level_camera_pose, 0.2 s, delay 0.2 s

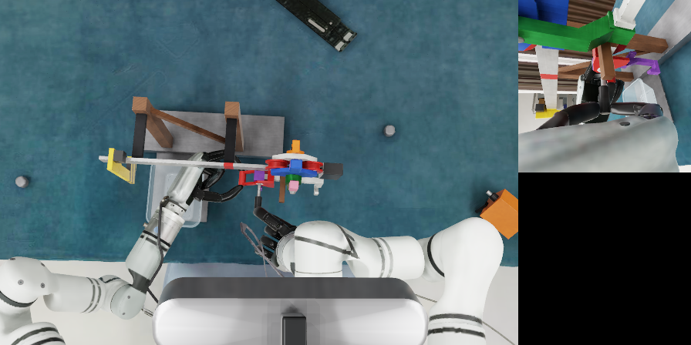R -2 924 106, -61 30 73, 31 94 -12, 11, tips 3 107 103, -9 117 134, -14 82 80, -29 82 69, -48 84 66. L -35 953 171, 100 -4 -4, 4 5 100, 26, tips -5 97 111, 14 119 137, 14 82 75, 29 81 63, 47 85 58. Camera 1135, 0 98 19, 100 0 0
R499731277439530573531594488011t500500500i500500500m500500500r500500500l500500500 L491738293600496496504505600026t500500500i500500500m500500500r500500500l500500500

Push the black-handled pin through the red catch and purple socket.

R500731280439529574531594488000t500500501 L491738293600496496504504600010
